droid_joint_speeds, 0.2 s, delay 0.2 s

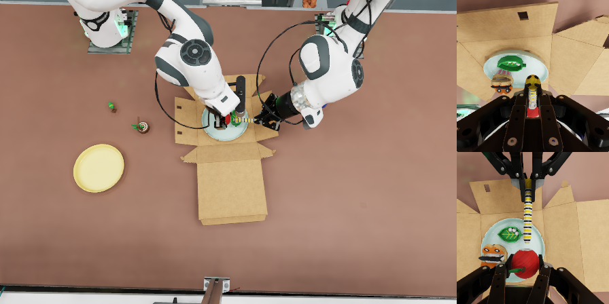R joints 18 37 34 -101 -19 139 -30, 446 5 113, 0 17 -99, 100 -1 0, 48. L joints -17 17 -18 -129 -66 152 -67, 448 126 121, -1 -60 -80, 100 -1 -1, 13. Camera 838 29 927, -32 -1 -95, -2 100 0

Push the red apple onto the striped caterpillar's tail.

[-0.01, 0.00, 0.00, -0.01, 0.00, 0.01, -0.03, 0.63, -0.02, 0.02, 0.01, 0.02, 0.00, 0.01, 0.00, 1.00]
